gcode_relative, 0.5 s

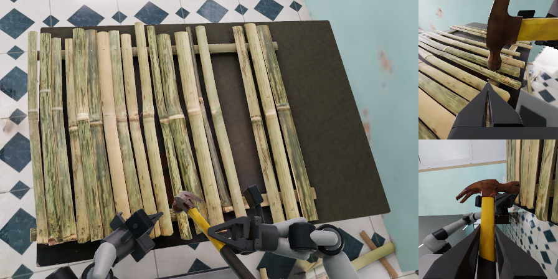R 283 -34 138, 20 98 4, -7 6 -100, 26. L 341 69 59, 49 -78 -39, -84 -54 0, 0. Camera 229 98 870, 33 -20 -92, -13 -98 16

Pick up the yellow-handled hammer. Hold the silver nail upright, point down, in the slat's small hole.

T1 G91 G1 X-0.4 Y2.3 Z-1.6 A0.0 B0.0 C0.0 S0.0
T2 G91 G1 X0.2 Y-3.8 Z-6.6 A-0.1 B0.1 C0.0 S0.0
